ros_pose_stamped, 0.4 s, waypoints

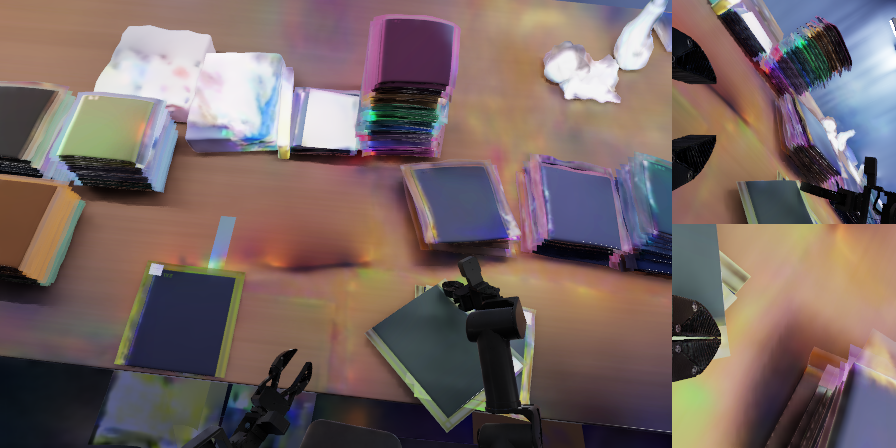R 594 -296 44, 50 31 -81, 54 -84 1, 0. L 303 125 162, 88 -43 -19, -46 -75 -47, 46. Camera 78 34 1343, 47 3 -88, 10 -100 2
right_pose: {position: {x: 0.5943, y: -0.2965, z: 0.0437}, orientation: {x: -0.914, y: -0.268, z: -0.295, w: 0.081}}
right_gripper: {position: 0.0000}
left_pose: {position: {x: 0.3034, y: 0.1249, z: 0.1622}, orientation: {x: -0.684, y: 0.355, z: -0.637, w: 0.016}}
left_gripper: {position: 0.0464}

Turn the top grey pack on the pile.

right_pose: {position: {x: 0.5921, y: -0.2921, z: 0.0408}, orientation: {x: -0.914, y: -0.269, z: -0.293, w: 0.083}}
left_pose: {position: {x: 0.3035, y: 0.1250, z: 0.1621}, orientation: {x: -0.684, y: 0.355, z: -0.637, w: 0.016}}
left_gripper: {position: 0.0452}
